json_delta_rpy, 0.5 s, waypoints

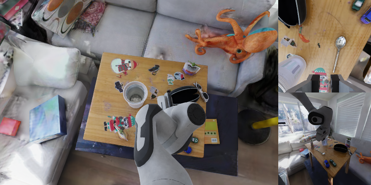R 495 -60 169, 7 30 -95, -97 -21 -13, 15. Camera 341 21 1028, 30 2 -95, 8 -100 0

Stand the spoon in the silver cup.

{"arm": {"position": {"x": -28.7, "y": -33.2, "z": -50.1}, "rotation": {"roll": 10.8, "pitch": 7.1, "yaw": -3.9}, "grip": 0.20}}
